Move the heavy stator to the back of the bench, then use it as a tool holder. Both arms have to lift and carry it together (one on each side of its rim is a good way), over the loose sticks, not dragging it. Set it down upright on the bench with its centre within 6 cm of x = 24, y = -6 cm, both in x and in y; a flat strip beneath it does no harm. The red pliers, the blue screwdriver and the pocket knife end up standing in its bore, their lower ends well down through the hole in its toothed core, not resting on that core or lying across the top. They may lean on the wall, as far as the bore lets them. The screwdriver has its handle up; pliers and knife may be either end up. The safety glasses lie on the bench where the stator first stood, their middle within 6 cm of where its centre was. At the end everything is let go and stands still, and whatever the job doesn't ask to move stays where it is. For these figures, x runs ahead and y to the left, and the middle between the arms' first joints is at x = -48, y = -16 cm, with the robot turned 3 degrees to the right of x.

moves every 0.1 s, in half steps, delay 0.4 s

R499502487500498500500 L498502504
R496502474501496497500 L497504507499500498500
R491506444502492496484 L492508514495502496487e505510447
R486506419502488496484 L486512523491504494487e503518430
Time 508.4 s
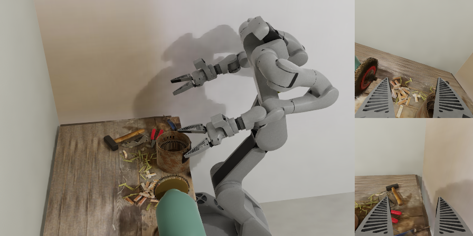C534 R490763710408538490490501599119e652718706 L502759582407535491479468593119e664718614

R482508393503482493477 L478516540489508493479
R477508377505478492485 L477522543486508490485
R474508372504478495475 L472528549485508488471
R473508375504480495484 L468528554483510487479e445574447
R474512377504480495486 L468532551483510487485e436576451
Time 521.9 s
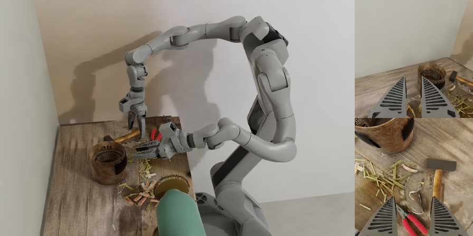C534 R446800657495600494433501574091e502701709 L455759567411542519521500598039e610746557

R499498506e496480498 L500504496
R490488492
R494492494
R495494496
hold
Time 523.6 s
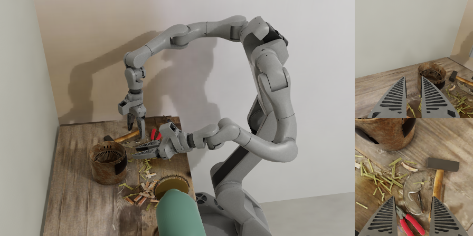C534 R445803657496600496431500572091e502698704 L455759567411542520522500598039e610746556

R504532502
R504520502
R502514503
R502508503e500496493
R502506503
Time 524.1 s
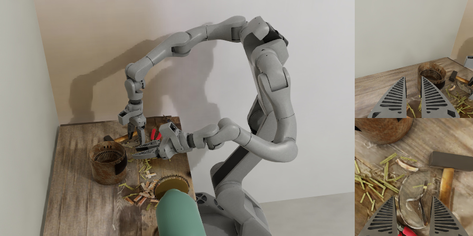C534 R445817657497600496431501573091e504704699 L455759567411542520522500598039e610746556

hold
hold
hold
hold
R501502502502500499495
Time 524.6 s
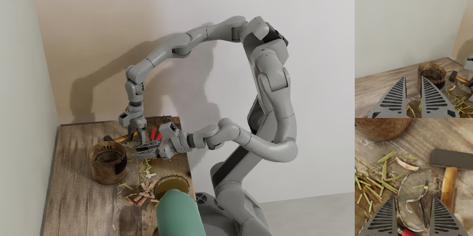C534 R445819657497600497431500572091e504705699 L455759567411542520522500598039e610746556

R501502502502500499495
R499500503500500500492
R502502506500500500492
R501500502500500500492
R500498493499500498492
R500498493499500498492
R499502506503500501495
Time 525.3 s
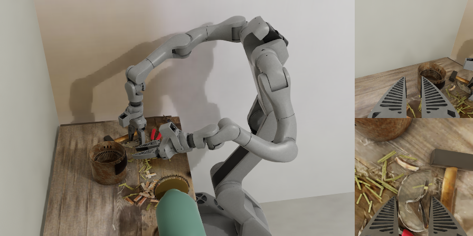C534 R445819658497600497431500572082e505705698 L455759567411542520522500598039e610746556

R503502508503500501495
R506492501500500500506
R506478494
R511452488
R520432480
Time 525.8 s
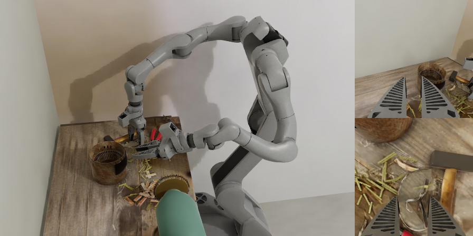C534 R445819657497600497431500572077e505705697 L455759567411542520522500598039e610746556

R545426459
R565430442
R586450427500496500500e490460514
R590466417e492456498
R584482412
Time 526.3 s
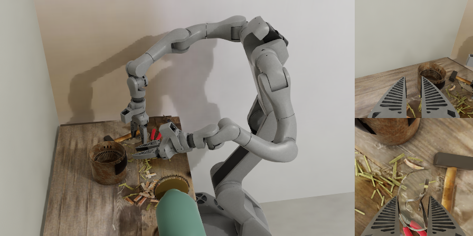C534 R450810653497600497431500573077e502700703 L455759567411542520522500598039e610746556

R589496408499496503500
R595524414
R595542414501496502500e510504441
R580568433e516516440
R559574439
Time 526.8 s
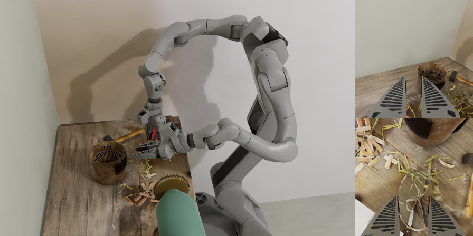C534 R473801633498600497430501572077e501694704 L455759567411542520522500598039e610746556

R531560466
R515540486
R500524496e504498488
R498516497e501490487
R493502493
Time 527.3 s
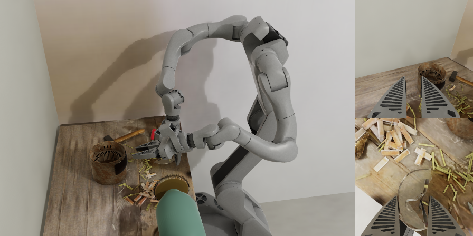C534 R492814617498600497429500570077e504698693 L455759567411542520522500598039e610746556

R494498494
R496500498
R494500499
R494500499
hold
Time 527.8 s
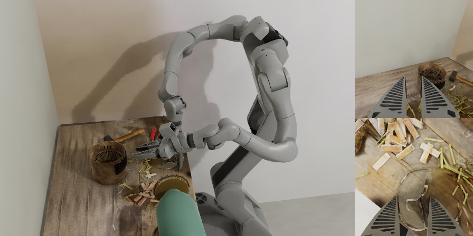C534 R494819616498600497428501570077e505699690 L455759567411542520522500598039e610746556

hold
hold
hold
R500500500500500500518
R500500500500500500518
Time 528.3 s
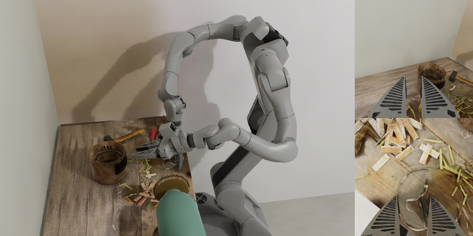C534 R493818616497600497429500570077e505699690 L455759567411542520521500598039e610746556

R500500500500500500511
hold
hold
hold
R500486500
R500474500
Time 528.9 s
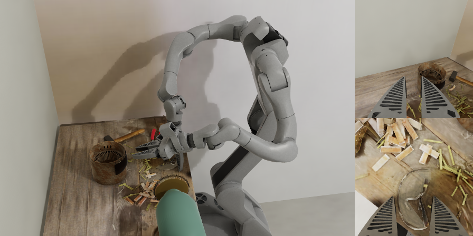C534 R493818616497600497429500570093e505698690 L455759567411542520521500598039e610746556

R496442505501496502505
R492414505503494501505
R470408535509480499488
R451414562515466498486
R440436573517464497475
R443458574516466495484
R458478564513472494482
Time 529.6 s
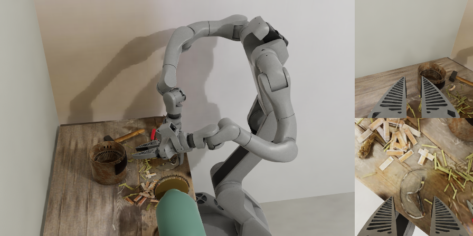C534 R493807618498600499426500567093e503692690 L455759566411542520521500598039e610746556

R473490555512480493491e505478485
R480494543508482495487e503462486
R466488540509482499493
R469492536508482497492
R475500542508484495500
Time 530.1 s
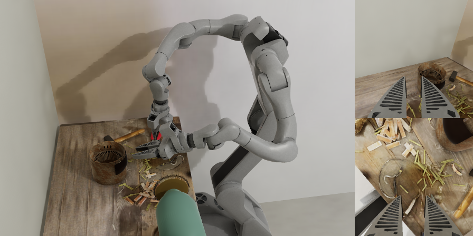C534 R480795634501599511411496545055e504687687 L455759566411542520521500598039e610746556

R472504549508482495500
R468508544508480495500e502474496
R470516535508480495500e505482490
R469518522506480498500
R482518513503486498500
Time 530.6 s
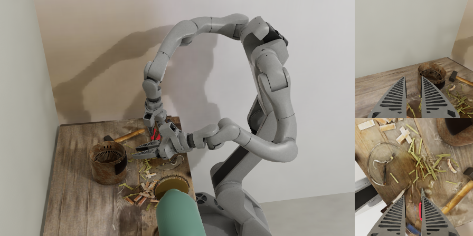C534 R472795646503598518405497530040e504682686 L455759566411542520521500598039e610746556

R492518510503492498500
R495512503
R498506501
hold
R499502503
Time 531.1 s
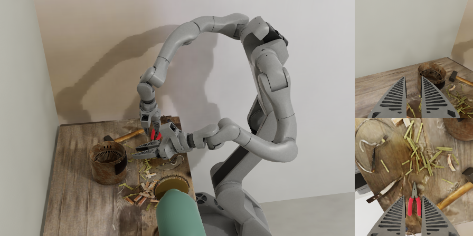C534 R467799654504597524401500517040e504681685 L455759566411542520521500598039e610746556

R499502503
R499502503
R497502502
hold
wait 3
R500512504
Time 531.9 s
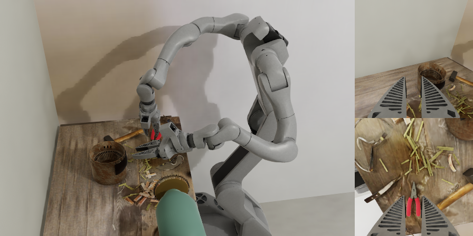C534 R466800654504597525401500516040e505682684 L455759566411542520521500598039e610746556

R502524506
R501550513
R501570516
R502568515
R503560512
R502542506
R502528503
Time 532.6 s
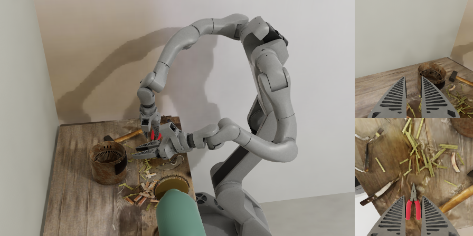C534 R466806655504597525401500515040e505686685 L455759566411542520521500598039e610746556

R500514500
R498508501
R496504500e500512504
R496502500e500512504
R506500501
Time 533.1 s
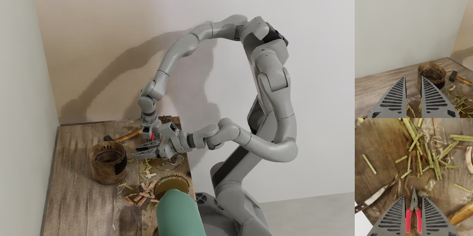C534 R467817658505597525401501516040e506695685 L455759566411542520521500598039e610746556

R506500501
R504498500
R503498498
hold
hold
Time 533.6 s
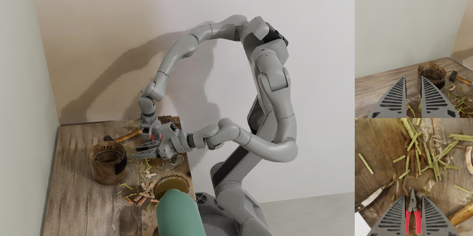C534 R466818658503597525401500515040e506697685 L455759566411542520521500598039e610746556

hold
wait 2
R500500500500500500460
R500500500500500500460
R498500501500500500480
R498500501500500500485
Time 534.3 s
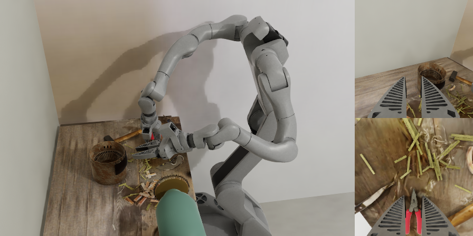C534 R467818658504597525401500515040e506697685 L455759566411542520521500598039e610746556

R498500501500500500485
R498500501500500500485
R498492501
R497484499
R497466495
R497450495499502503490
R494440490495506508490
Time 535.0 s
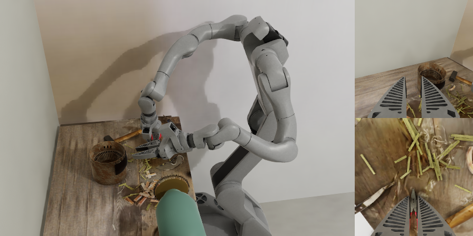C534 R467818658504597525401500516017e506696686 L455759566411542520521500598039e610746556

R485434491494508513490
R480434491492510517490
R477436491491512520490
R476438492491514520490
R476440489488516519490e492448536
